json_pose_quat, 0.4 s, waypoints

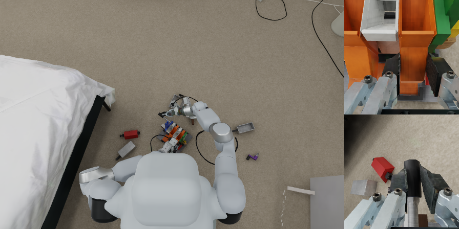R 540 70 127, 4 88 -48, 56 -42 -72, 19. L 355 -45 86, 54 -42 -73, -61 -80 1, 28. Camera 43 -14 1495, 34 0 -94, 1 -100 0
{"right": {"position": [0.540, 0.070, 0.127], "rotation": [0.482, -0.826, -0.243, -0.164], "gripper": 0.019}, "left": {"position": [0.355, -0.045, 0.086], "rotation": [0.120, 0.882, -0.297, 0.345], "gripper": 0.028}}

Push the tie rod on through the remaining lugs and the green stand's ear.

{"right": {"position": [0.531, 0.059, 0.126], "rotation": [0.481, -0.826, -0.244, -0.162], "gripper": 0.006}, "left": {"rotation": [0.120, 0.883, -0.296, 0.345], "gripper": 0.015}}
